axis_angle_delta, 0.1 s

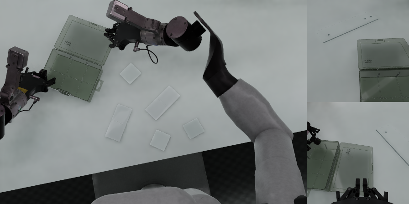R 537 15 100, 39 73 -56, 88 -47 0, 6. L 478 233 42, 59 -38 -71, -54 -84 0, 2. Camera 144 -29 1109, 17 -4 -99, -21 -98 0

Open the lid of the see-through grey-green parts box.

right position: 0.0 -0.2 -0.1; rotation: -0.70 -0.28 0.66 0.4; gripper: 0.7
left position: 0.0 0.0 0.0; rotation: -0.99 -0.10 -0.04 0.1; gripper: 0.0
